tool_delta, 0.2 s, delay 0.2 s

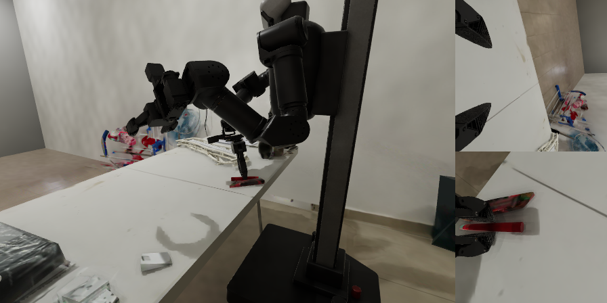R 75 404 978, 20 96 -18, -13 21 97, 16. L -269 166 772, -54 57 62, 77 3 64, 92. Camera 421, 0 28 96, 100 0 0

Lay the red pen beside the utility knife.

R500499495500500499514
